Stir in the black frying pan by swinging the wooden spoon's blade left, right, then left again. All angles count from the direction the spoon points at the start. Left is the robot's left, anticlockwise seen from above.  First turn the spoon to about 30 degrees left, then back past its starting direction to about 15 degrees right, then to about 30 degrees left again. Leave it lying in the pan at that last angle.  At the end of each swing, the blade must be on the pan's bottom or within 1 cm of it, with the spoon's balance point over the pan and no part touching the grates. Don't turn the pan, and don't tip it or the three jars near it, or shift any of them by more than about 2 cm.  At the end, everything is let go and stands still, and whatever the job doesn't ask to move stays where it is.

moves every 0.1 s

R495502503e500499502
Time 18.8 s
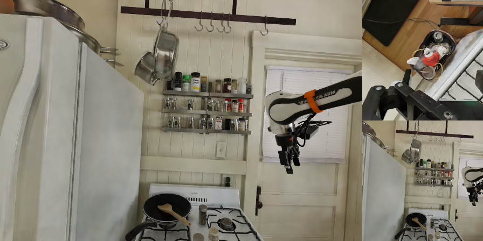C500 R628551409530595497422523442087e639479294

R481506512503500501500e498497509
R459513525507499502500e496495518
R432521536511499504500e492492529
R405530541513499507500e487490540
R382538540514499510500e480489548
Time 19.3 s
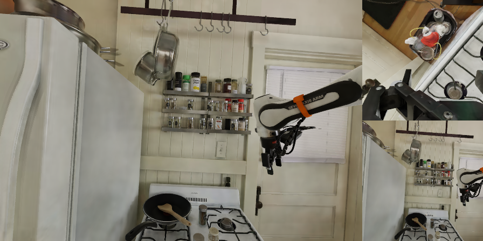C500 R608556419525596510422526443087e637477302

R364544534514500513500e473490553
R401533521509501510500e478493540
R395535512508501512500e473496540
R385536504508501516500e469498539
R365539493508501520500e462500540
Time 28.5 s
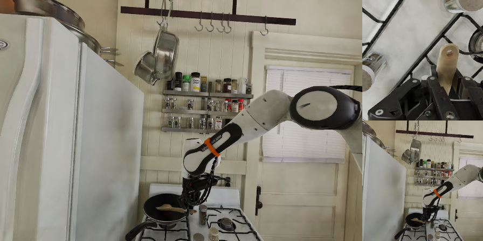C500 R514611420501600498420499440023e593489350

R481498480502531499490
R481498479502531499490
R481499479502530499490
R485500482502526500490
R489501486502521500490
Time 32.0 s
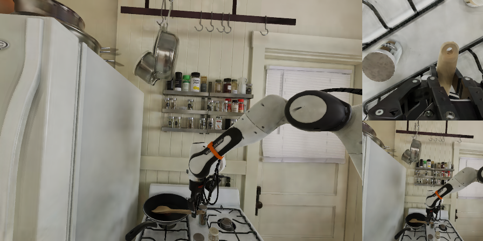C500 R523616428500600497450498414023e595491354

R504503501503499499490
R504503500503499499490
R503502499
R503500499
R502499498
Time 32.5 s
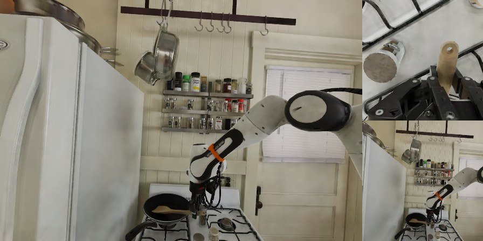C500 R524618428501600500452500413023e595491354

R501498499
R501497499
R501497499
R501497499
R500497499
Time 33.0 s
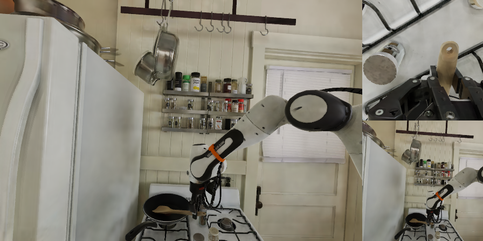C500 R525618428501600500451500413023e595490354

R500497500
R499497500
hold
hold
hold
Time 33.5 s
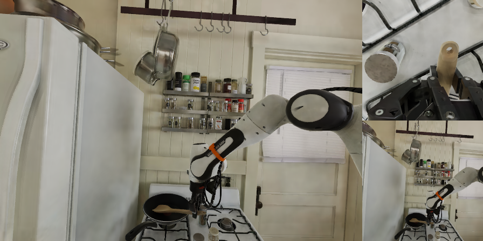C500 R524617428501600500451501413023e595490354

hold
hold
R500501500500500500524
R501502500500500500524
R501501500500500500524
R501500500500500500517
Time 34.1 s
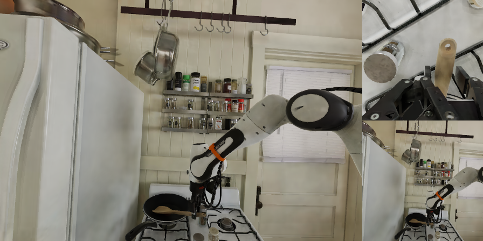C500 R524617428501600500451501413043e595490353

R501491500501500502508
R501482500502500504500
R503462499505500509539
R505446497507500513540
R510435494508500517539
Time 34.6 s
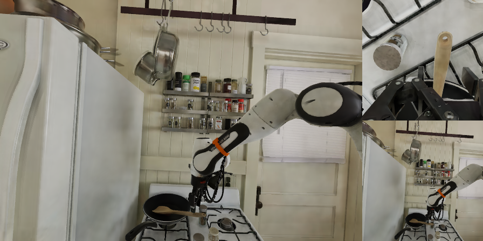C500 R524609429496600504450502413056e598487350

R515430490509499518531
R518437488508499517522
R519447487507499515514
R514468490505499510506
R509485494503499506500
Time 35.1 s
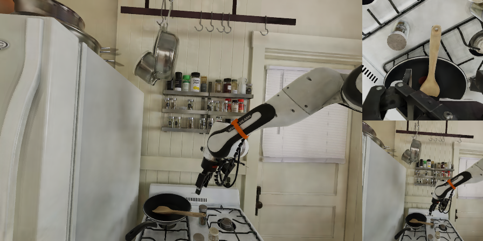C500 R529586425478597513449500414086e613477333

R503497498502498504500
R499502502501498503500
R497503504501499503500
R497502505501499503500
R498501505
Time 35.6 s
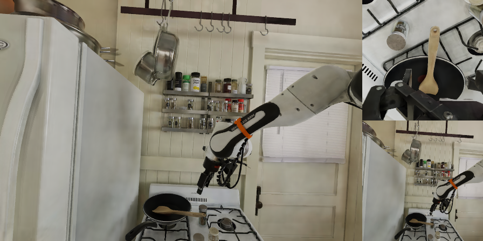C500 R530585424476596514450500414086e614477331

R498501504
R498501503
R498502501
R498502501
R498502501
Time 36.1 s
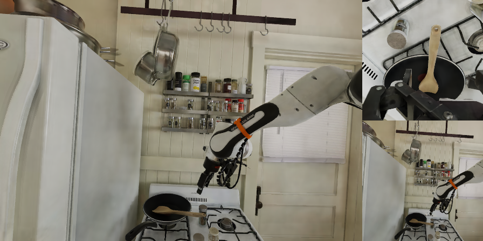C500 R529585425475596514450500413086e614477331

hold
hold
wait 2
R499498501
hold
hold
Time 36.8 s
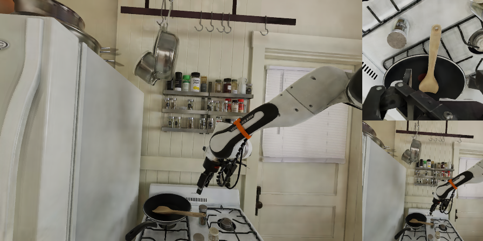C500 R529585425475596515450500413086e614477331

hold
hold
hold
hold
hold
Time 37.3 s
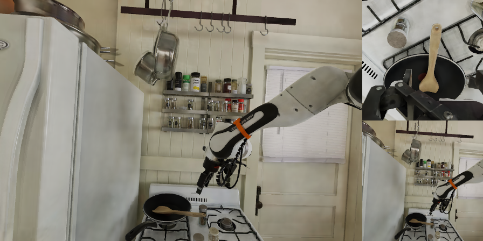C500 R529585425475596515450500413086e614477331

hold
hold
hold
hold
hold
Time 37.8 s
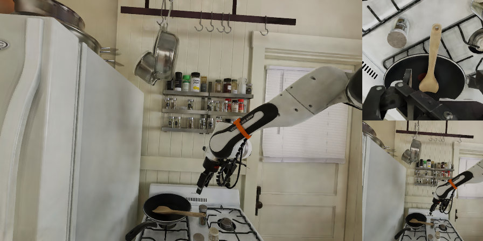C500 R529585425475596515450500413086e614477331

hold
hold
hold
hold
hold
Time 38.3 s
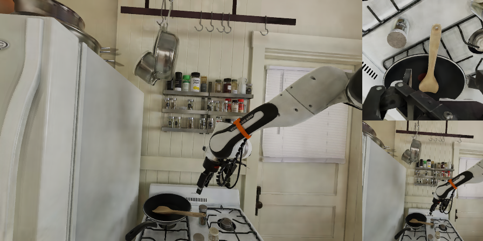C500 R529585425475596515450500413086e614477331

done
